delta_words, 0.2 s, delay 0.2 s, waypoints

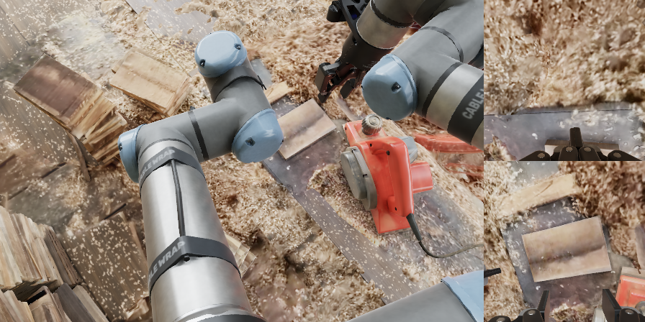R 185 656 405, -21 97 -11, 92 24 32, 52. L 34 748 334, 22 97 -4, -50 15 85, 0. Camera 811, 0 93 37, 100 0 0

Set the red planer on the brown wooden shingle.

R right 99 up 32 near 106 tipaway 2 cw 5 tipright 8 close 1 L right 0 tipleft 1
